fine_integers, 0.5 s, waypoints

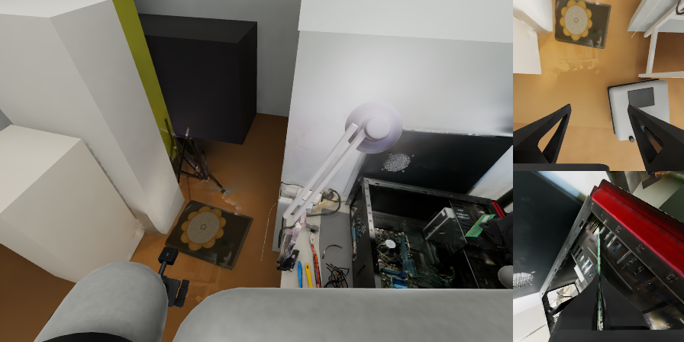R 427 -616 192, 70 -6 -71, -66 -45 -61, 2. L 297 317 37, 33 -6 -94, -17 -99 1, 89. Base. Camera 65 62 790, 70 0 -72, 0 -100 1
42711,-61621,19203,-22176,14016,-9607,170,29715,31714,3696,30494,-2585,5302,8928,0,0,0

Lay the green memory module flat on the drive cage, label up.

43103,-61807,18968,-22156,13911,-9746,0,29695,31713,3675,30493,-2581,5293,8928,-1,0,-5
